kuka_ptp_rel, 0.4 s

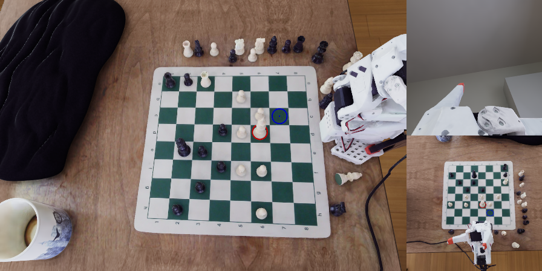R joints 3 -97 88 -108 84, -24 13 303, -46 4 88, -6 100 -8, 108. Camera 226 196 575, 7 -36 -93, -99 5 -9

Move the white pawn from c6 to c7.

PTP_REL {A1 2.22, A2 6.05, A3 -5.81, A4 20.34, A5 -6.96}
GRIP(87.3)
